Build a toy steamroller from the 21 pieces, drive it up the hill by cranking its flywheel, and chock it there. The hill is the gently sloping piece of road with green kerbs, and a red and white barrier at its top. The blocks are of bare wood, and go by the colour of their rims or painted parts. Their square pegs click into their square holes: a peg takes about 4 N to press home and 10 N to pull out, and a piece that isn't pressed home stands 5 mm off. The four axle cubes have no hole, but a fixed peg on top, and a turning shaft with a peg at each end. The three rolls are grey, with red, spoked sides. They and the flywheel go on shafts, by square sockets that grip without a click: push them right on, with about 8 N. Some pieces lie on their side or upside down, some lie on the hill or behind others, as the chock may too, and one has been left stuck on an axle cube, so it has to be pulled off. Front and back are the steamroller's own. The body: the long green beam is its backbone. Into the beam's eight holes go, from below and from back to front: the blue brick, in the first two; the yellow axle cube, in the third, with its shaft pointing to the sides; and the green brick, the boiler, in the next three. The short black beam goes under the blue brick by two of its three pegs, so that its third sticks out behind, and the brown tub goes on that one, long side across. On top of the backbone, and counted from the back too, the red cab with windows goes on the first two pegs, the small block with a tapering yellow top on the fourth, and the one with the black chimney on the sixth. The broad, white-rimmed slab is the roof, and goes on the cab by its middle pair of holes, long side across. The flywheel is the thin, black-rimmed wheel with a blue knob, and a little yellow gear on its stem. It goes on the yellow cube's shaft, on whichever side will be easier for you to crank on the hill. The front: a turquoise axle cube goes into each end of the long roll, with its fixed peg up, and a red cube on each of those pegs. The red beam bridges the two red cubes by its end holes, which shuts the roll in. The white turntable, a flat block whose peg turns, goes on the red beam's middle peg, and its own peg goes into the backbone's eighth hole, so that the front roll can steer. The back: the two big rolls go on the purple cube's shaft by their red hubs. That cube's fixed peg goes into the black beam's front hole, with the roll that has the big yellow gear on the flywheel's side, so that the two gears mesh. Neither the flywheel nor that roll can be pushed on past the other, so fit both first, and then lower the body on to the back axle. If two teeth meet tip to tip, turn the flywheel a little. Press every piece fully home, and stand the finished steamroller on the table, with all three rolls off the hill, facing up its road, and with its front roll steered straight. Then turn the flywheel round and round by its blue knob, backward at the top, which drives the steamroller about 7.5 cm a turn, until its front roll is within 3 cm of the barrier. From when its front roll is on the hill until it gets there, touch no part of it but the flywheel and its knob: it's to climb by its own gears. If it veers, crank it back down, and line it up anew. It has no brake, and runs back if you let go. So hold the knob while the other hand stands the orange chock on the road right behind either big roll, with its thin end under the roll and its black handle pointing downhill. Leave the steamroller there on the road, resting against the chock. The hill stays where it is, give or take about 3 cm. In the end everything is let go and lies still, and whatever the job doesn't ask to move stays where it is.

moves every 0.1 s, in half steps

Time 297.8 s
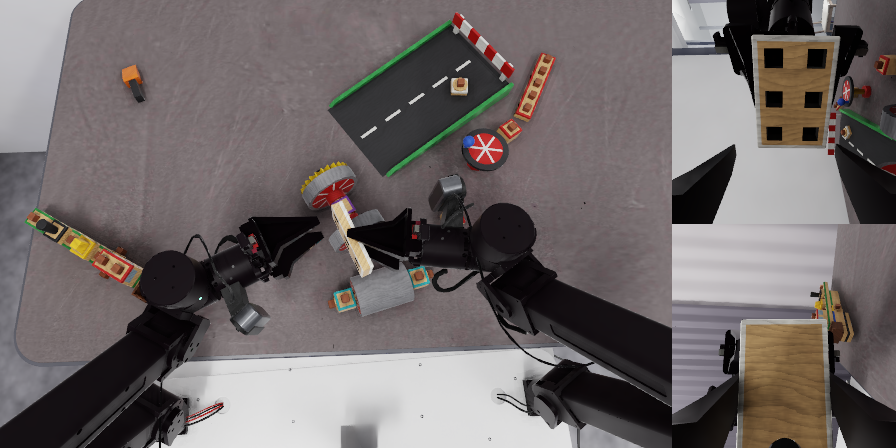C573 R504638291401502510503600505063 L492637296588495546505600501076

R481504508510498492490 L431516548453472491500
R461508516520498485490 L433516553451468490500
R442520521533496476490 L433514553451464485500
R430528520541494468490 L430514550453464485500
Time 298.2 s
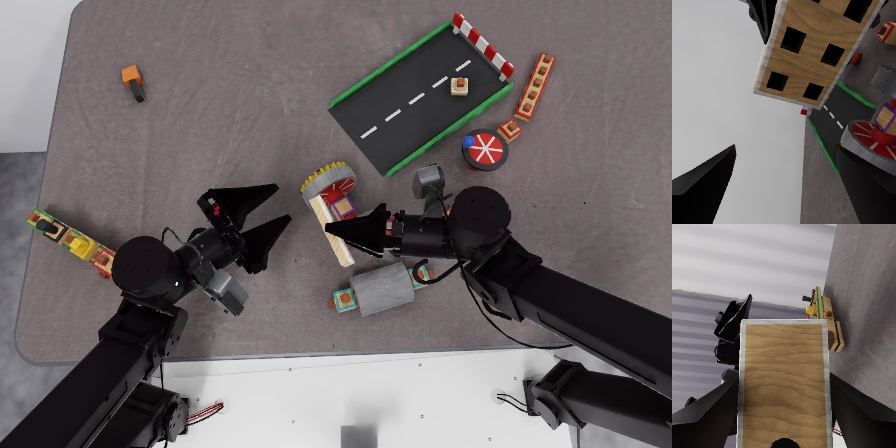C573 R496639294401510508512597519063 L479639305576505564515595474076

R428534514546488464490 L428514546454462482500
R431538506548486463490 L427514543453462480500
R436544498547482462490 L424514537455460479500
R441546492548478463490 L422512532459460478500
